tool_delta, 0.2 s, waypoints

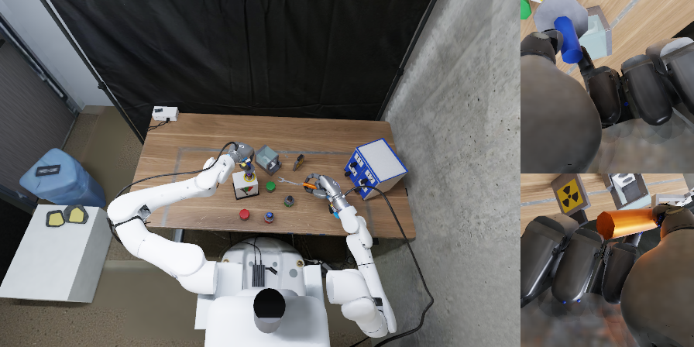R 224 1127 549, -71 65 26, -27 9 -96, 16, tips -54 -152 225, -52 -176 224, -27 -140 130, -8 -146 122, 9 -152 116. L -39 1070 618, 0 100 0, 11 0 99, 15, tips -56 159 216, -57 184 216, -28 152 127, -8 157 118, 9 162 111. Camera 1314, 1 88 47, 100 -1 0

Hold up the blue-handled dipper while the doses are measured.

R520510482503500505484t500500500i500501500 L500498511501500500485t500500500i500499500
